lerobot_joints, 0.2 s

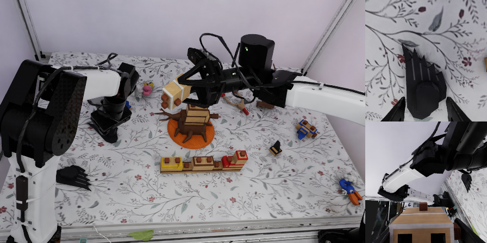R joints 47 121 100 6 -55 66, 306 102 286, -18 97 -14, 22 -10 -97, 74. L joints -21 117 80 -47 -13 -62, 385 292 31, 19 17 -97, 66 -76 0, 53. Camera -122 206 699, 62 -18 -77, -10 -98 15
{"right_j1.pos": 47.4, "right_j2.pos": 121.1, "right_j3.pos": 100.3, "right_j4.pos": 5.6, "right_j5.pos": -55.1, "right_j6.pos": 66.3, "right_grip.pos": 78, "left_j1.pos": -21.1, "left_j2.pos": 117.4, "left_j3.pos": 79.7, "left_j4.pos": -46.7, "left_j5.pos": -13.5, "left_j6.pos": -61.6, "left_grip.pos": 56}

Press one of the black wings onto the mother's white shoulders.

{"right_j1.pos": 47.4, "right_j2.pos": 121.1, "right_j3.pos": 100.3, "right_j4.pos": 5.6, "right_j5.pos": -55.1, "right_j6.pos": 66.3, "right_grip.pos": 65, "left_j1.pos": -21.0, "left_j2.pos": 118.1, "left_j3.pos": 78.1, "left_j4.pos": -43.9, "left_j5.pos": -13.3, "left_j6.pos": -60.6, "left_grip.pos": 54}
